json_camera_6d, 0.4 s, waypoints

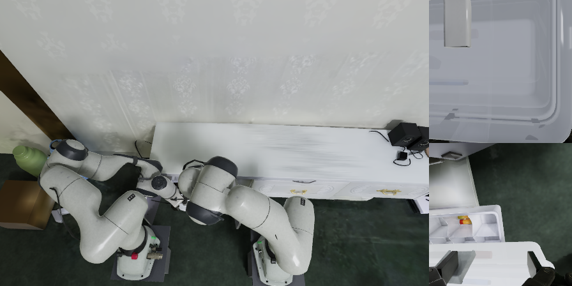R -36 318 1439, -22 34 91, -18 91 -38, 88. L -204 330 1458, 15 43 89, -3 90 -43, 88. Camera 1565, 3 -51 -86
{"right": {"position": [-0.036, 0.318, 1.439], "rotation": [0.959, 0.246, 0.140, -0.177, 0.907, -0.383], "gripper": 0.088}, "left": {"position": [-0.204, 0.330, 1.458], "rotation": [0.988, -0.043, -0.147, -0.025, 0.902, -0.431], "gripper": 0.088}}

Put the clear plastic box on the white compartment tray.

{"right": {"position": [-0.074, 0.322, 1.446], "rotation": [0.942, 0.264, 0.210, -0.166, 0.905, -0.393], "gripper": 0.088}, "left": {"position": [-0.172, 0.337, 1.457], "rotation": [0.974, -0.060, -0.218, -0.040, 0.904, -0.426], "gripper": 0.088}}
